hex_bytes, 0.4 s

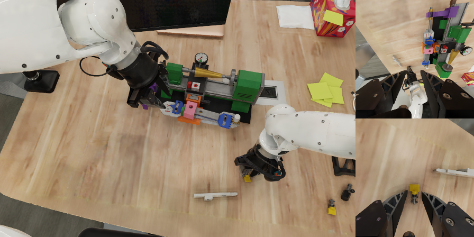R 225 785 219, -16 96 -21, -97 -19 -13, 32. L -29 512 327, 46 89 -7, 30 -9 95, 35. Camera 802, 0 88 47, 100 0 0

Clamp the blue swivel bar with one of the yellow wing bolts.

7FB8007F98037F67EEE808008008008008008008CE
